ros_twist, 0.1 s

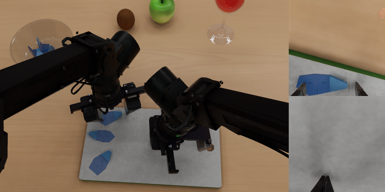R 262 14 24, 1 35 -94, -99 -11 -5, 0. L 333 109 25, 0 0 -100, 29 -96 0, 55. Camera 3 2 722, 48 4 -88, 2 -100 -4

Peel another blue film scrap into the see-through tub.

right_twist: {linear: {x: 0.000, y: 0.000, z: 0.000}, angular: {x: 0.00, y: 0.00, z: 0.00}}
right_gripper: {position: 0.000}
left_twist: {linear: {x: -0.001, y: 0.034, z: 0.013}, angular: {x: 0.11, y: 0.02, z: 0.06}}
left_gripper: {position: 0.019}
